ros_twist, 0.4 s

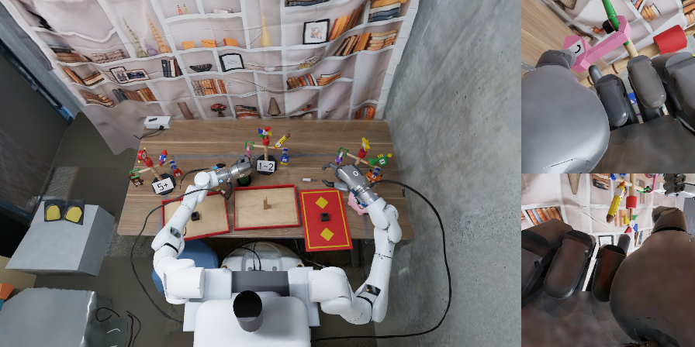R 461 -279 329, 40 65 -64, -85 1 -52, 38, tips -40 -141 234, -38 -188 234, -9 -140 134, 11 -142 126, 27 -153 114. L 672 53 142, 97 -21 -15, -18 -96 20, 24, tips -39 152 226, -38 183 227, -13 148 138, 9 151 137, 24 157 120. Camera -110 -33 1416, 47 2 -88, 0 -100 -2

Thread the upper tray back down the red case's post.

right_twist: {linear: {x: 0.000, y: 0.000, z: 0.000}, angular: {x: 0.00, y: 0.00, z: 0.00}}
right_gripper: {position: 0.037}
right_thumb: {thumb_x: 0.000, thumb_y: 0.000, thumb_z: 0.000}
right_index: {index_x: 0.000, index_y: 0.000, index_z: 0.000}
right_middle: {middle_x: 0.000, middle_y: 0.000, middle_z: 0.000}
right_ring: {ring_x: 0.000, ring_y: 0.000, ring_z: 0.000}
right_little: {little_x: 0.000, little_y: 0.000, little_z: 0.000}
left_twist: {linear: {x: -0.013, y: 0.002, z: 0.011}, angular: {x: 0.00, y: 0.00, z: 0.00}}
left_gripper: {position: 0.026}
left_thumb: {thumb_x: 0.000, thumb_y: 0.000, thumb_z: 0.000}
left_index: {index_x: 0.000, index_y: 0.000, index_z: 0.000}
left_middle: {middle_x: 0.000, middle_y: 0.000, middle_z: 0.000}
left_ring: {ring_x: 0.000, ring_y: 0.000, ring_z: 0.000}
left_little: {little_x: 0.000, little_y: 0.000, little_z: 0.000}
